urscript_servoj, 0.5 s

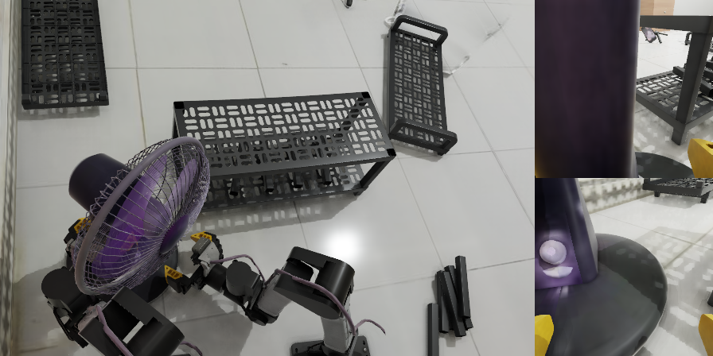R joints 57 117 28 77 8 2, 257 137 61, 64 75 -19, 76 -65 -2, 94. L joints 47 84 13 69 74 1, 287 294 158, 89 -45 -2, -45 -89 1, 82. Camera -112 217 1093, 47 -26 -84, -13 -96 23
servoj([0.9891, 2.0343, 0.4950, 1.3495, 0.1314, 0.0321]) # right
rq_move(1) # right
servoj([0.8129, 1.4730, 0.2222, 1.2111, 1.2840, 0.0186]) # left
rq_move(33) # left

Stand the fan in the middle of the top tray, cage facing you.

servoj([1.0583, 2.1067, 0.6111, 1.3619, 0.0832, 0.0090]) # right
rq_move(0) # right
servoj([0.8125, 1.4658, 0.1992, 1.2353, 1.2923, 0.0273]) # left
rq_move(144) # left
